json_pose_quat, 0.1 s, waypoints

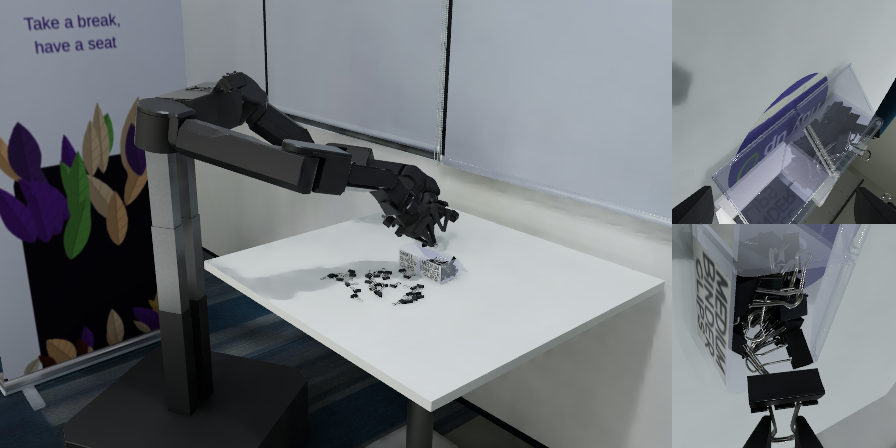R 625 64 111, 53 35 -78, 27 80 54, 10. L 598 263 58, 40 -72 -56, 62 -24 75, 60. Camera 987 -1670 802, -32 88 -34, 94 34 0
{"right": {"position": [0.625, 0.064, 0.111], "rotation": [0.232, 0.206, 0.920, 0.240], "gripper": 0.010}, "left": {"position": [0.598, 0.263, 0.058], "rotation": [0.468, 0.787, 0.401, 0.017], "gripper": 0.060}}

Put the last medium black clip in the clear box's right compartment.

{"right": {"position": [0.629, 0.065, 0.101], "rotation": [0.239, 0.200, 0.918, 0.245], "gripper": 0.001}, "left": {"position": [0.598, 0.264, 0.058], "rotation": [0.469, 0.787, 0.402, 0.017], "gripper": 0.061}}
